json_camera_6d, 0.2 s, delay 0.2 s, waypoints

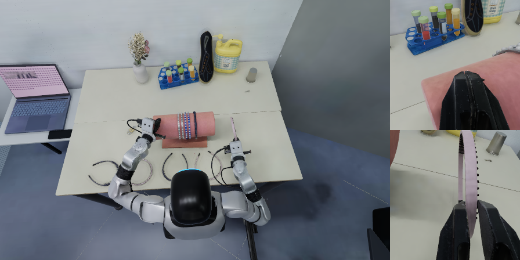R 195 46 1013, 1 -75 66, 95 -19 -23, 8. L -165 -44 974, 33 -71 62, 94 29 -17, 0. Camera 1057, -2 -45 -89
{"right": {"position": [0.195, 0.046, 1.013], "rotation": [-0.298, -0.629, -0.718, 0.954, -0.189, -0.231], "gripper": 0.008}, "left": {"position": [-0.165, -0.044, 0.974], "rotation": [0.065, -0.638, -0.767, 0.941, 0.295, -0.165], "gripper": 0.000}}

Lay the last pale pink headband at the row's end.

{"right": {"position": [0.301, 0.100, 1.021], "rotation": [-0.794, -0.389, -0.467, 0.604, -0.415, -0.680], "gripper": 0.000}, "left": {"position": [-0.165, -0.034, 0.987], "rotation": [0.078, -0.686, -0.723, 0.942, 0.289, -0.172], "gripper": 0.000}}
